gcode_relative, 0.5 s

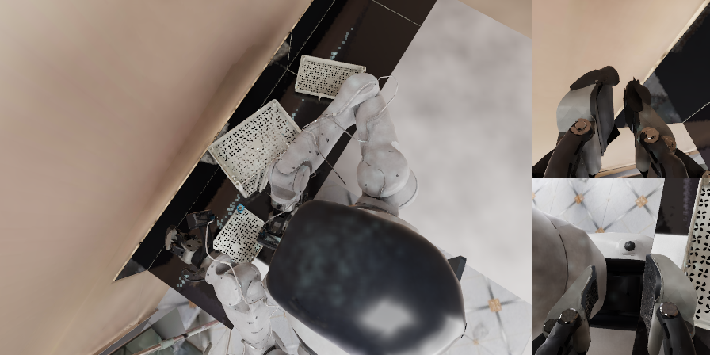R 160 10 270, -24 78 -57, 95 7 -30, 33. L 446 101 373, 93 -10 -35, -36 -41 -84, 4. Camera 210 -18 1196, 8 -16 -98, -91 -42 0

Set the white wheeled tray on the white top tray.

T1 G91 G1 X18.5 Y44.0 Z-64.0 A-11.3 B1.6 C-2.2 S33.4
T2 G91 G1 X0.0 Y0.0 Z0.0 A0.0 B0.0 C0.0 S4.5
